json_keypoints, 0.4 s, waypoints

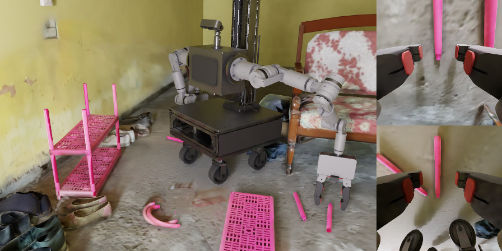R -225 -513 96, -1 1 -100, -94 34 2, 106. L -248 700 34, 1 1 -100, 50 -87 0, 106. Camera 1239 1547 1042, -52 -78 -34, -83 56 0
{"right": {"points": [-223.9, -514.2, 216.1, -166.3, -534.7, 95.1, -284.6, -491.5, 97.1]}, "left": {"points": [-248.8, 699.2, 153.5, -216.1, 645.9, 33.3, -279.3, 754.9, 33.8]}}

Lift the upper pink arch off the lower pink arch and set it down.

{"right": {"points": [-221.6, -514.1, 214.3, -163.1, -534.4, 93.8, -281.5, -491.2, 94.9]}, "left": {"points": [-250.5, 701.8, 214.1, -218.1, 648.3, 93.9, -281.0, 757.5, 94.3]}}
